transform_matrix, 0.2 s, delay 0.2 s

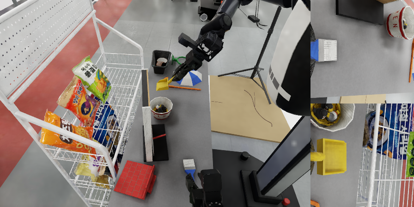R 443 -194 151, 60 1 -80, 8 -100 4, 14. L 334 265 73, 14 -80 -58, -98 -17 0, 30. Camera 433 588 763, 9 -69 -71, -99 -13 -1
right matrix: 0.796 0.079 0.600 0.443 0.090 -0.996 0.012 -0.194 0.599 0.044 -0.800 0.151; gripper: 0.014
left matrix: 0.102 -0.985 0.141 0.334 -0.571 -0.174 -0.802 0.265 0.815 0.002 -0.580 0.073; gripper: 0.030

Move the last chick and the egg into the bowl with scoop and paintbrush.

right matrix: 0.708 -0.005 0.706 0.430 0.005 -1.000 -0.011 -0.202 0.706 0.011 -0.708 0.095; gripper: 0.000
